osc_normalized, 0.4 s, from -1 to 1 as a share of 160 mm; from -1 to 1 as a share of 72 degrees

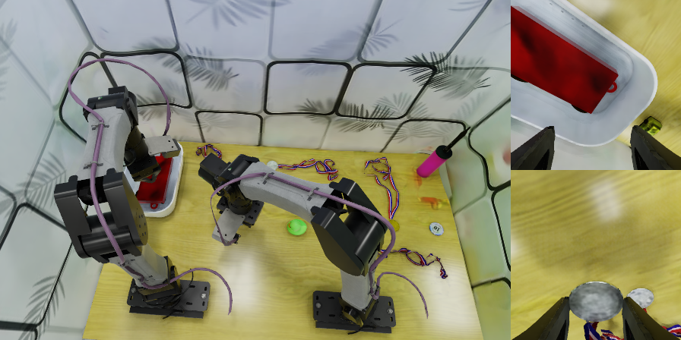R 200 68 84, 1 1 -100, 36 93 2, 35. L 278 319 159, -1 0 -100, -82 -57 1, 52. Camera -96 20 879, 49 2 -87, 7 -100 2

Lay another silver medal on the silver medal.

[0.061, 0.076, 0.274, 0.002, -0.005, -0.411, 0.32, 0.000, 0.000, 0.000, 0.000, 0.000, 0.000, -0.18]
